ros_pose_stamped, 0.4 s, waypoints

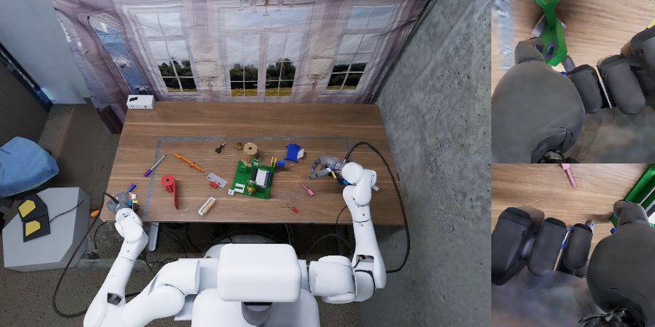R 474 -269 181, -21 39 -90, -85 37 36, 32, tips -66 -140 234, -63 -181 234, -26 -135 139, -12 -144 129, 5 -151 122. L 377 554 42, 0 0 -100, 47 88 0, 32, tips -69 148 218, -69 189 219, -32 147 125, -13 153 117, 9 153 118. Camera -107 31 1335, 48 0 -88, 1 -100 1
right_pose: {position: {x: 0.4741, y: -0.2690, z: 0.1812}, orientation: {x: -0.512, y: 0.828, z: 0.228, w: 0.012}}
right_gripper: {position: 0.0318}
right_thumb: {thumb_x: -0.0660, thumb_y: -0.1400, thumb_z: 0.2336}
right_index: {index_x: -0.0633, index_y: -0.1806, index_z: 0.2337}
right_middle: {middle_x: -0.0260, middle_y: -0.1349, middle_z: 0.1388}
right_ring: {ring_x: -0.0118, ring_y: -0.1436, ring_z: 0.1287}
right_little: {little_x: 0.0054, little_y: -0.1509, little_z: 0.1224}
left_pose: {position: {x: 0.3767, y: 0.5538, z: 0.0420}, orientation: {x: 0.243, y: 0.970, z: -0.002, w: 0.002}}
left_gripper: {position: 0.0319}
left_thumb: {thumb_x: -0.0692, thumb_y: 0.1480, thumb_z: 0.2184}
left_index: {index_x: -0.0695, index_y: 0.1895, index_z: 0.2186}
left_middle: {middle_x: -0.0316, middle_y: 0.1469, middle_z: 0.1248}
left_ring: {ring_x: -0.0130, ring_y: 0.1533, ring_z: 0.1169}
left_little: {little_x: 0.0087, little_y: 0.1527, little_z: 0.1184}

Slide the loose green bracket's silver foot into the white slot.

right_pose: {position: {x: 0.4741, y: -0.2696, z: 0.1806}, orientation: {x: -0.512, y: 0.828, z: 0.227, w: 0.012}}
right_gripper: {position: 0.0311}
left_pose: {position: {x: 0.3759, y: 0.5530, z: 0.0305}, orientation: {x: 0.244, y: 0.970, z: -0.003, w: -0.001}}
left_gripper: {position: 0.0000}
left_thumb: {thumb_x: -0.0634, thumb_y: 0.1587, thumb_z: 0.2154}
left_index: {index_x: -0.0642, index_y: 0.1765, index_z: 0.2156}
